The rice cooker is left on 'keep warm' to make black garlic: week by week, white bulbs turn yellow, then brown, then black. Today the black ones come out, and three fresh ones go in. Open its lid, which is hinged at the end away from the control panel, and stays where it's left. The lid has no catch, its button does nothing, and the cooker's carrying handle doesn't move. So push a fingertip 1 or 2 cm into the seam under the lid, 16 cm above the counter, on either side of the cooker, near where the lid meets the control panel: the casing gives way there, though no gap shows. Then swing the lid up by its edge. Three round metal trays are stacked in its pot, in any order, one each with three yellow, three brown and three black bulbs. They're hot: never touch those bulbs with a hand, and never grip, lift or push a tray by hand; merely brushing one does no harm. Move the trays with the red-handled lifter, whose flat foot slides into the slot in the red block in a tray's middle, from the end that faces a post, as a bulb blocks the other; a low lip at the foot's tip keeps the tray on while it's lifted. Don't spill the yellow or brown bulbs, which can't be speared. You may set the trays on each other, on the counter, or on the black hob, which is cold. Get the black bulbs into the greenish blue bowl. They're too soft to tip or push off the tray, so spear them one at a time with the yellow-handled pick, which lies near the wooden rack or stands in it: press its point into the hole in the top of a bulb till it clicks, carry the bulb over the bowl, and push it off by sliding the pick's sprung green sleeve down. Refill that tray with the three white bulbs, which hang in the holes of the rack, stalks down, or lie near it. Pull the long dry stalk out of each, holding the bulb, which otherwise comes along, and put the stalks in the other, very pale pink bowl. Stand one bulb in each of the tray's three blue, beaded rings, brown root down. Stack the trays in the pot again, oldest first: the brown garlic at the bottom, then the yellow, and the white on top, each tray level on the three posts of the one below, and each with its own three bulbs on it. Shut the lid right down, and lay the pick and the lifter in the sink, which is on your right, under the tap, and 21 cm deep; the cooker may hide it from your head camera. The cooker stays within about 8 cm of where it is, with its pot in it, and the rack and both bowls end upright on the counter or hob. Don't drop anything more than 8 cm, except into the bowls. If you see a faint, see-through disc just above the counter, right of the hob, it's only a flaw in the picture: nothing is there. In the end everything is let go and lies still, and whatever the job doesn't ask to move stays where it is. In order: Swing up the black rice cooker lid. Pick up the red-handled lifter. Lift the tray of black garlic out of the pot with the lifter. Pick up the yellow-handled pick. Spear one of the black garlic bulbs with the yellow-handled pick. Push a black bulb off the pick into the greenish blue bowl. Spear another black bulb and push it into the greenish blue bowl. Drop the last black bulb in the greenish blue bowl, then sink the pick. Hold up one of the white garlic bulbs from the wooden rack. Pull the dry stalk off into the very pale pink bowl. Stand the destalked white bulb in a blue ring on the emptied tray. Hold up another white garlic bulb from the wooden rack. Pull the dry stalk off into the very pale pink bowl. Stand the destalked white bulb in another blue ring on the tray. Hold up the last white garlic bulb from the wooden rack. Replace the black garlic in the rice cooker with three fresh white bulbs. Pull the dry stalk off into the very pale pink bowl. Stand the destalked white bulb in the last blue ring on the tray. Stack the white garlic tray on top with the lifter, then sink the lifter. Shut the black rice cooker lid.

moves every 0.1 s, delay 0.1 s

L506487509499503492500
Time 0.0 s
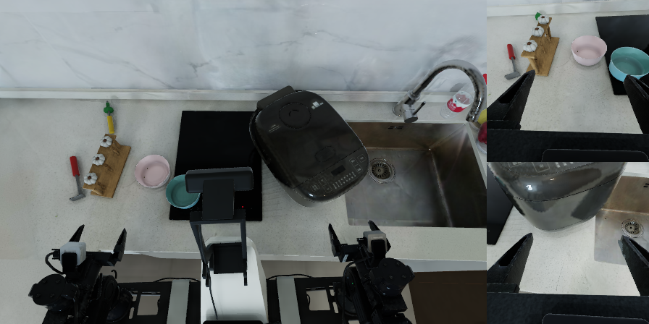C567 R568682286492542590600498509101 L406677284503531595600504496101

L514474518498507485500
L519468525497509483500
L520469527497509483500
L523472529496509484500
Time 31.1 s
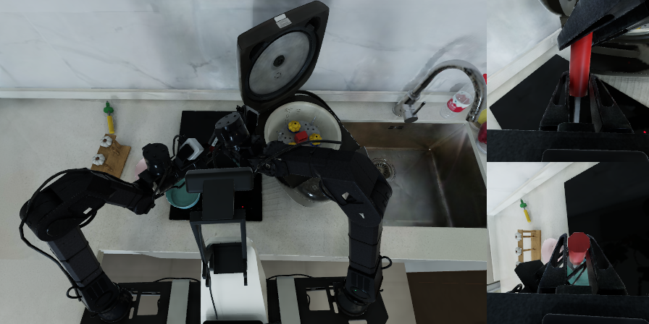C567 R481668345460566564579560488020 L478674341571527565564513424020

R501503500500500499480
R500503500500500499480
R500502501
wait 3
L500499500500501500531
L500499500500501500531
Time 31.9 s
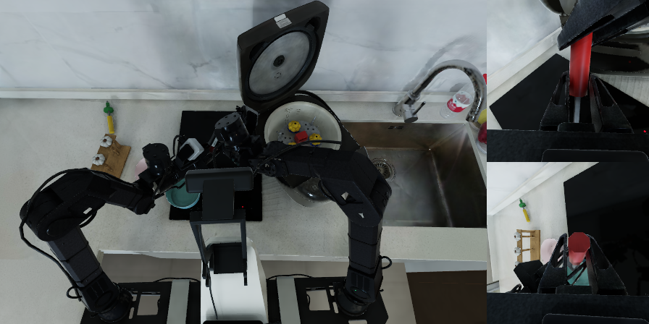C567 R481669345461566564580559488020 L478675341571528565564513424023

L499500500500500500525
R501497500 L498502500500499500506
R501496500 L498502500
R501496500 L499503499
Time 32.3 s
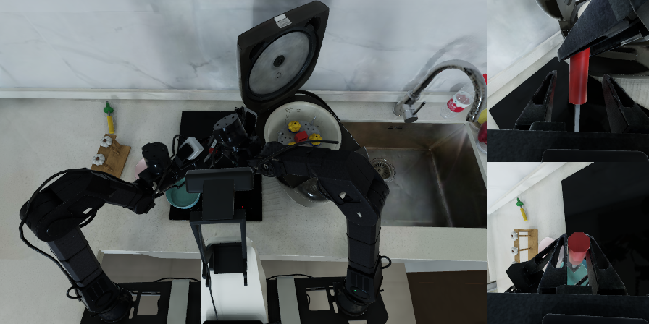C567 R480670345461567564580558488020 L478673341572526564563513424050

R501497500 L499503499
L500502499
hold
L488497492
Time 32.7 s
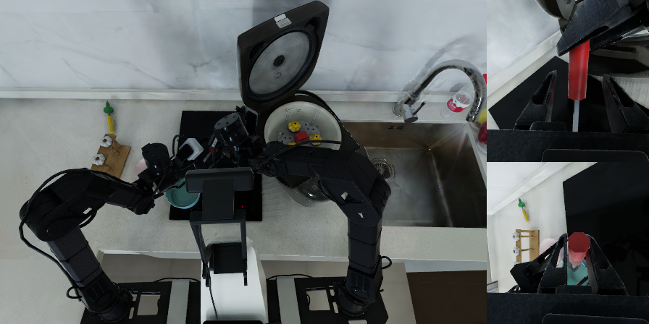C567 R481669345461566564580559488020 L478674341572526564563513424050

L476493484
L474491484
R512490501502502497490 L472492492500498499500
R524481502504504494490 L468496497499498499500
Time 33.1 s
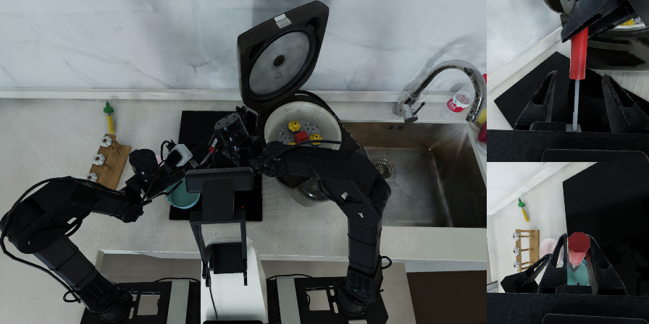C567 R481669345462566564580558488020 L471672336572527564563512424050

R529476502505504493490 L464496499498497499500
R530476501505504493490 L463498505498496499500
R530478500504504492490 L463500510499496498500
R530479500503504492490 L462503513499496499500
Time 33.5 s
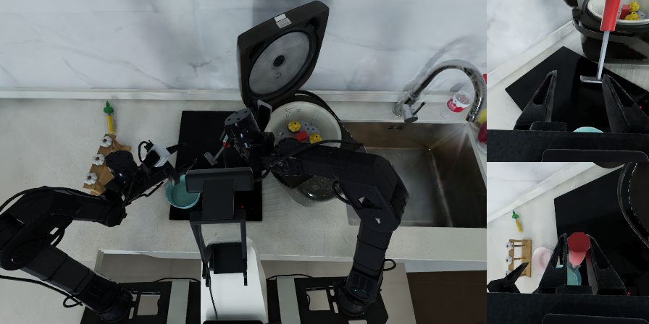C567 R493661346472565571585551487020 L458671335571526565565509425050

R530479500504504492490 L462503514499496499500
R532479501504504492490 L461501515499496499500
R532480500504504492490 L462501514499496499500
R534482499504505491490 L462501515499495499500
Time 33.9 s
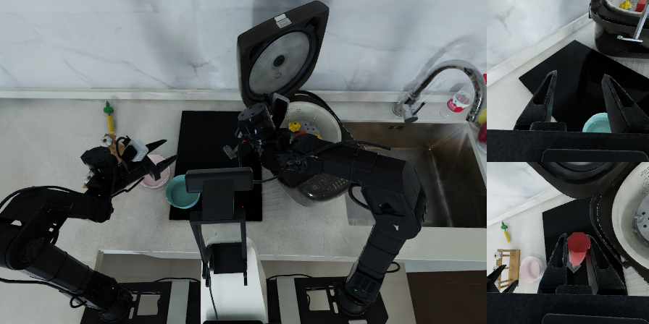C567 R505653347484563576589542484020 L444672339570526567568507427050

R534483498503505491490 L462501516499495499500
R534485497503505491490 L463502516499496499500
R535487497503505490490 L463502515499496499500
R536488496503505490490 L462502515498496499500
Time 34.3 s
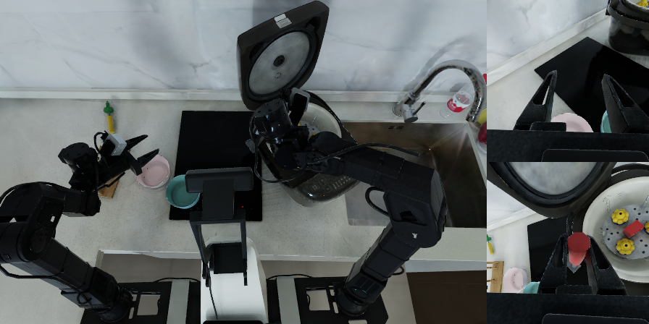C567 R518646347497560580593532480020 L430672344567526569571504430050

R536490495502506490490 L462502515499496499500
R535492494501506489490 L462502516499496499500
R535493493501506489490 L462503516499496499500
R534494493501506489490 L462502515499496499500
